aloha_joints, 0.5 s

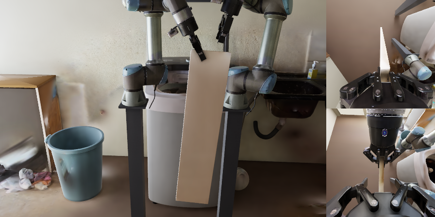R joints -123 -106 91 -86 -103 -124, -381 -142 437, 0 28 -96, 100 0 0, 88. L joints 287 -97 98 -100 -64 -70, -378 -75 370, 0 -47 -88, 100 0 0, 21. Camera -1602 1 600, 93 7 -36, 8 -100 0
[5.009, -1.700, 1.711, -1.747, -1.109, -1.223, 0.24, -2.150, -1.844, 1.596, -1.496, -1.804, -2.159, 1.00]

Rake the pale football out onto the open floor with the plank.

[5.009, -1.700, 1.711, -1.747, -1.109, -1.223, 0.00, -2.208, -1.856, 1.837, -1.737, -1.795, -2.218, 1.00]
